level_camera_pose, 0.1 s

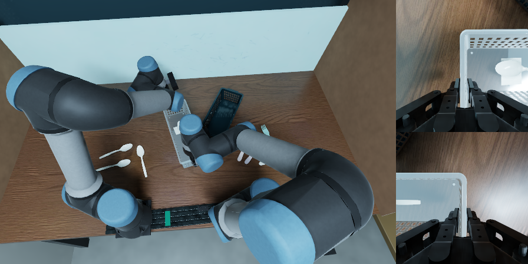R -36 908 406, 0 100 0, 32 0 -95, 11. L -161 908 712, 19 98 6, 32 0 -95, 11. Camera 992, -2 86 52, 100 2 0
R491727351500600500532500405011 L460727428519598506532500405011

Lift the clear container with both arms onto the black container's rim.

R491722351500600500532500405000 L460722428519598506532500405000
